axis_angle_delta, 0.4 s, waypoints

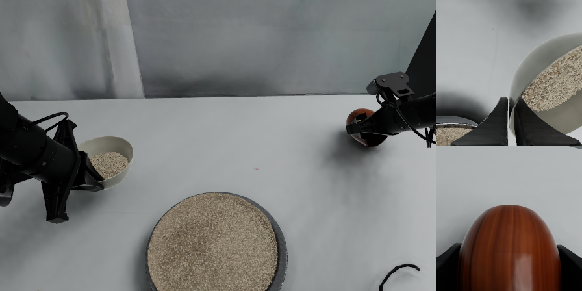R 555 -351 43, 65 23 -73, 32 -95 -2, 75. L 332 209 108, 32 -28 -90, 94 16 29, 5. Camera 12 -18 494, 73 2 -69, 1 -100 -2

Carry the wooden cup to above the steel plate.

right position: 0.1 0.0 5.7; rotation: -0.19 -0.70 0.69 1.3; gripper: 3.4
left position: 0.0 0.0 0.0; rotation: 0.24 0.84 -0.48 0.1; gripper: 0.0
